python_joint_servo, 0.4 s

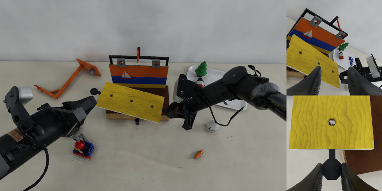R joints 8 114 -78 49 57 -98, 391 -101 122, 7 63 -78, 98 -18 -6, 24. L joints -32 62 -35 -36 -2 -7, 305 122 287, 81 -47 -35, -16 -75 64, 35. Camera 91 -20 628, 58 2 -81, 4 -100 0
right.servo_j([0.148, 1.998, -1.356, 0.861, 0.997, -1.711])
right.gripper.move(0.024)
left.servo_j([-0.562, 1.082, -0.614, -0.637, -0.039, -0.121])
left.gripper.move(0.035)

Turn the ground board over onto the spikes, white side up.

right.servo_j([0.177, 1.780, -1.085, 1.135, 0.923, -1.738])
right.gripper.move(0.000)
left.servo_j([-0.674, 1.169, -0.600, -0.603, -0.255, -0.426])
left.gripper.move(0.036)
